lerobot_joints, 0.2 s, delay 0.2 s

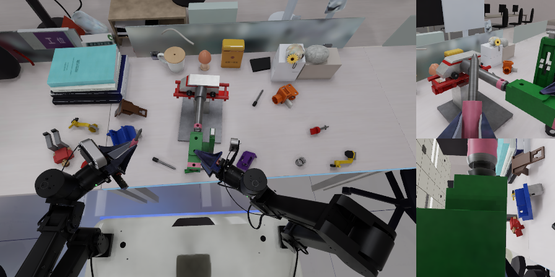R joints 49 83 15 69 -9 89, 242 -16 168, 57 82 0, 0 0 -100, 43. L joints -3 39 18 23 45 -1, 248 162 248, 65 -76 0, -76 -65 0, 14. Camera 32 -29 793, 39 -3 -92, -4 -100 1
{"right_j1.pos": 48.6, "right_j2.pos": 82.5, "right_j3.pos": 15.0, "right_j4.pos": 68.7, "right_j5.pos": -8.6, "right_j6.pos": 89.5, "right_grip.pos": 49, "left_j1.pos": -2.6, "left_j2.pos": 38.9, "left_j3.pos": 17.8, "left_j4.pos": 22.7, "left_j5.pos": 44.8, "left_j6.pos": -0.9, "left_grip.pos": 16}

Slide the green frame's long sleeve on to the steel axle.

{"right_j1.pos": 46.9, "right_j2.pos": 84.0, "right_j3.pos": 16.3, "right_j4.pos": 68.8, "right_j5.pos": -10.4, "right_j6.pos": 89.5, "right_grip.pos": 0, "left_j1.pos": -2.6, "left_j2.pos": 38.9, "left_j3.pos": 17.8, "left_j4.pos": 22.7, "left_j5.pos": 44.8, "left_j6.pos": -0.9, "left_grip.pos": 0}
